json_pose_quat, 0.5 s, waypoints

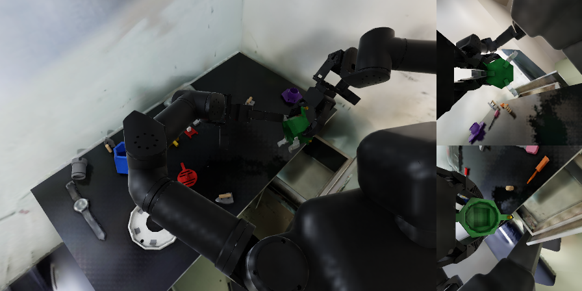R 381 -31 141, -30 52 -80, -94 -2 34, 84. L 423 21 172, -28 -95 -11, 67 -12 -73, 14. Camera -29 326 767, 54 -12 -83, -21 -98 1
{"right": {"position": [0.381, -0.031, 0.141], "rotation": [0.071, -0.644, 0.697, 0.307], "gripper": 0.084}, "left": {"position": [0.423, 0.021, 0.172], "rotation": [0.152, 0.368, 0.647, -0.651], "gripper": 0.014}}

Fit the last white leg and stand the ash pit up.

{"right": {"position": [0.380, -0.030, 0.142], "rotation": [0.071, -0.644, 0.696, 0.309], "gripper": 0.042}, "left": {"position": [0.419, 0.022, 0.169], "rotation": [0.150, 0.369, 0.646, -0.651], "gripper": 0.000}}
